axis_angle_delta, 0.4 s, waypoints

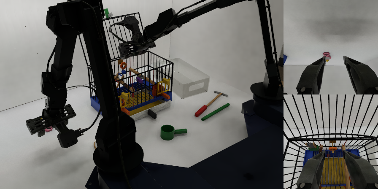R 468 -16 211, 75 0 -66, 2 -100 1, 45. L 358 368 68, 56 6 -83, -11 99 -1, 46. Camera -485 553 668, 72 -48 -50, -56 -83 0

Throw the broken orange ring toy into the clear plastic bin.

right position: 1.7 0.5 -3.4; rotation: 0.45 0.22 0.86 0.5; gripper: 4.6
left position: 5.6 -1.6 0.0; rotation: -0.13 -0.49 -0.86 0.2; gripper: 4.6
